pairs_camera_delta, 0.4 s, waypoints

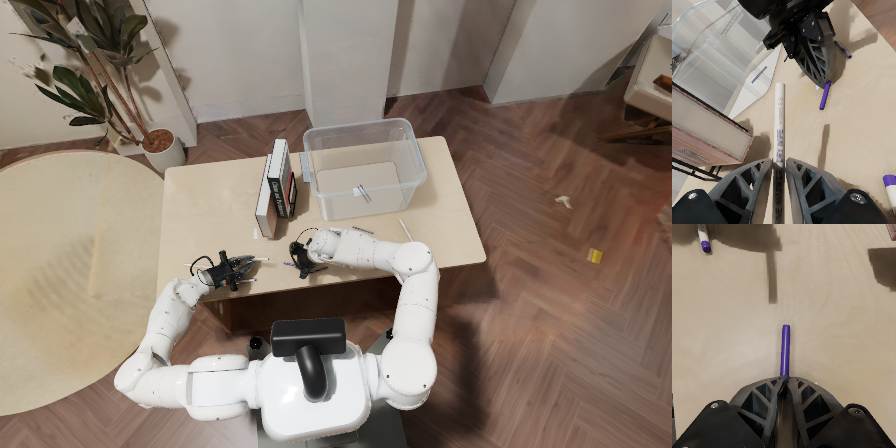R -143 147 1453, -49 33 81, 19 -87 46, 6. L -300 128 1412, 74 -34 58, 21 93 29, 9. Camera 1360, 0 -47 -88

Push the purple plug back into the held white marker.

R: position x=-1 y=-7 z=-23 rotation rx=+0.9 ry=-4.7 rz=+2.4 grip=-6 | L: position x=+0 y=+0 z=+0 grip=-9
